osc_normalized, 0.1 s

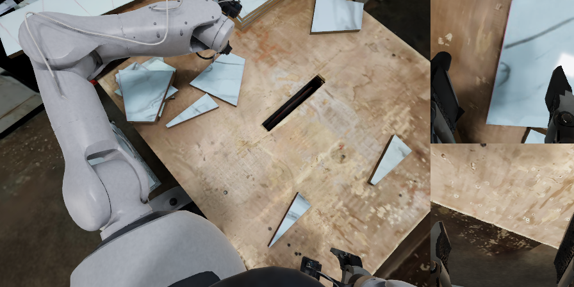R 317 -237 151, 6 -8 -100, 79 61 -1, 95. L 472 529 142, 38 36 -85, 40 -89 -20, 74. Camera 167 119 755, 14 19 -97, 82 -58 0

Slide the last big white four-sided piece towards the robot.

[0.000, 0.000, 0.000, 0.000, 0.000, 0.000, -0.57, 0.001, 0.031, -0.027, -0.015, -0.013, 0.109, -0.31]
